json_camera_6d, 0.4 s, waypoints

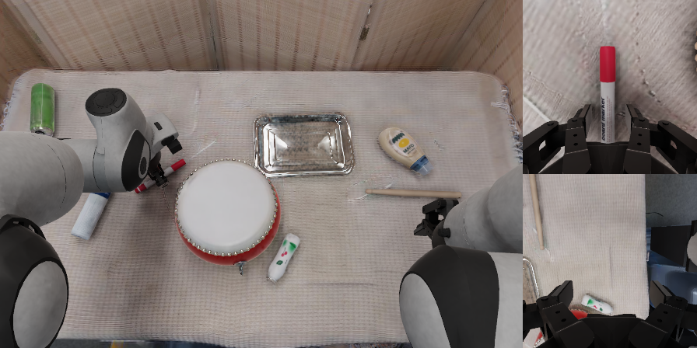R 247 134 553, -1 40 92, -6 92 -40, 85. L -261 4 926, 1 39 92, 59 74 -32, 40. Camera 873, -1 -39 -92
{"right": {"position": [0.247, 0.134, 0.553], "rotation": [0.998, 0.056, -0.018, -0.059, 0.915, -0.399], "gripper": 0.085}, "left": {"position": [-0.261, 0.004, 0.926], "rotation": [0.811, -0.542, 0.221, 0.585, 0.743, -0.324], "gripper": 0.040}}

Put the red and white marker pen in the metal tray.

{"right": {"position": [0.247, 0.134, 0.553], "rotation": [0.998, 0.056, -0.018, -0.059, 0.915, -0.399], "gripper": 0.085}, "left": {"position": [-0.262, 0.006, 0.933], "rotation": [0.810, -0.544, 0.221, 0.587, 0.743, -0.323], "gripper": 0.040}}
